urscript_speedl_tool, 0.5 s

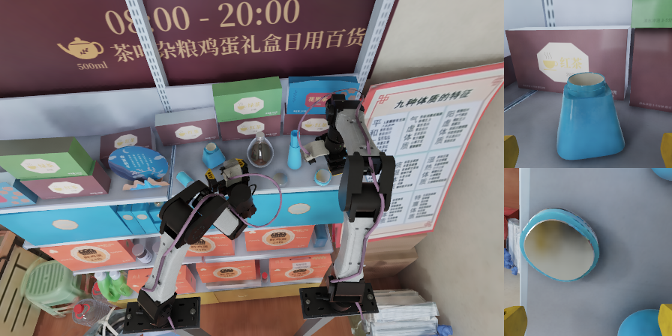R 230 794 575, 0 100 6, -26 -6 96, 76. L -120 798 560, -46 -3 89, 89 2 46, 82. Camera 867, -2 82 57, 100 3 0

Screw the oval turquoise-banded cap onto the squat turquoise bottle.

speedl(in_tool([0.000, 0.000, -0.001, 0.00, 0.00, 0.00]), a=5) # right
rq_move(50) # right
speedl(in_tool([0.000, 0.000, 0.000, 0.00, 0.00, 0.00]), a=5) # left
rq_move(32) # left
